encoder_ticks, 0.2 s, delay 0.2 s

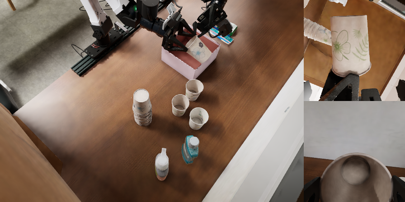R joints 15 75 32 38 4 0, 403 -154 258, 98 19 -11, 19 -98 0, 71. L joints -23 111 62 47 53 -115, 407 -69 250, 25 -97 -1, 45 10 89, 91. Camera 665 -661 871, -30 35 -89, 76 65 0
2223,2898,2408,2480,2090,2051,71,1787,3312,2757,2581,2650,737,91

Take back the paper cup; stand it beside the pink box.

2198,2869,2526,2129,2052,2049,65,1787,3312,2757,2581,2650,737,91
